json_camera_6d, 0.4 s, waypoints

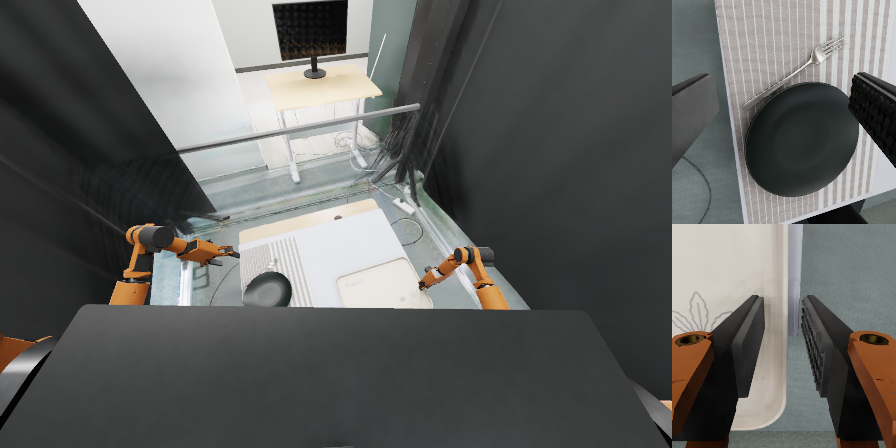R 394 280 946, -1 55 83, 95 -25 18, 23. L -418 142 841, 28 35 90, 91 -40 -13, 72. Base. Camera 961, 1 -56 -83
{"right": {"position": [0.394, 0.280, 0.946], "rotation": [-0.310, -0.794, 0.523, 0.951, -0.253, 0.180], "gripper": 0.023}, "left": {"position": [-0.418, 0.142, 0.841], "rotation": [-0.314, -0.849, 0.425, 0.908, -0.400, -0.126], "gripper": 0.072}, "base": [0.000, 0.000, 0.000]}

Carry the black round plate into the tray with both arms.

{"right": {"position": [0.395, 0.269, 0.933], "rotation": [-0.310, -0.794, 0.523, 0.951, -0.255, 0.177], "gripper": 0.024}, "left": {"position": [-0.417, 0.144, 0.842], "rotation": [-0.316, -0.846, 0.429, 0.904, -0.406, -0.135], "gripper": 0.058}, "base": [0.000, 0.000, 0.000]}
